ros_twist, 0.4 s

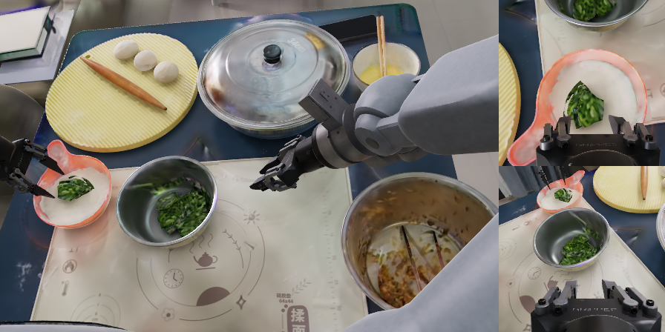R 420 -111 182, 18 66 -73, 90 -41 -15, 34. L 491 334 80, 2 -34 -94, -99 12 -7, 55. Camera -7 -197 856, 55 13 -82, 4 -99 -13

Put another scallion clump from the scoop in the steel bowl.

right_twist: {linear: {x: 0.000, y: 0.000, z: 0.000}, angular: {x: 0.00, y: 0.00, z: 0.00}}
right_gripper: {position: 0.035}
left_twist: {linear: {x: -0.001, y: -0.007, z: -0.029}, angular: {x: 0.00, y: -0.02, z: -0.01}}
left_gripper: {position: 0.050}
